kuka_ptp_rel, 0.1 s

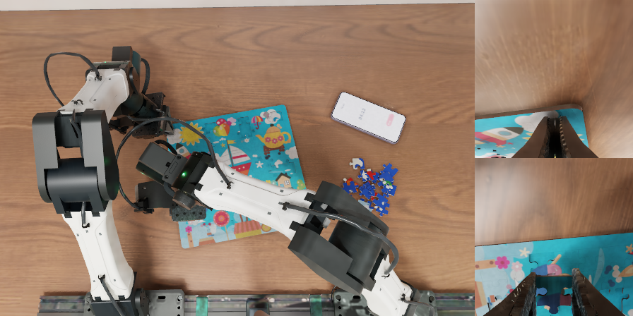R joints 61 123 91 -44 -5 -35, 217 160 61, 5 24 -97, 99 10 8, 26. L joints 2 128 89 -53 22 -83, 401 208 20, -2 -36 -93, 100 -7 0, 0. Camera 27 30 890, 33 1 -95, 0 -100 -2

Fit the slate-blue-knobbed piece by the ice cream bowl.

R: PTP_REL {A1 0.05, A2 0.56, A3 0.65, A4 -0.37, A5 -0.33, A6 -0.84}
R: GRIP(22.1)
